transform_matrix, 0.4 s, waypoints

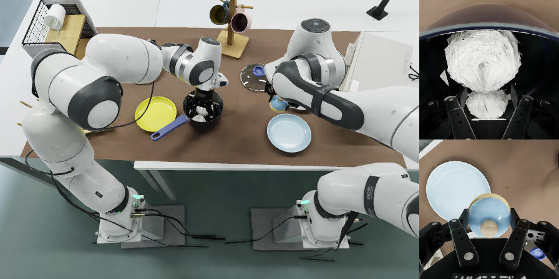R 315 -212 177, -1 3 -100, 53 85 2, 65. L 347 85 21, -31 12 -94, -35 -94 -1, 66. Camera -207 19 930, 44 3 -90, 3 -100 -1
right matrix: -0.845 0.534 -0.005 0.315 0.534 0.845 0.029 -0.212 0.020 0.021 -1.000 0.177; gripper: 0.065
left matrix: 0.884 -0.347 -0.313 0.347 -0.324 -0.938 0.123 0.085 -0.336 -0.007 -0.942 0.021; gripper: 0.066

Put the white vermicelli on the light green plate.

right matrix: -0.741 0.671 0.001 0.345 0.671 0.741 -0.005 -0.355 -0.004 -0.003 -1.000 0.224; gripper: 0.024
left matrix: 0.882 -0.346 -0.320 0.344 -0.327 -0.938 0.115 0.085 -0.340 0.003 -0.941 0.021; gripper: 0.027
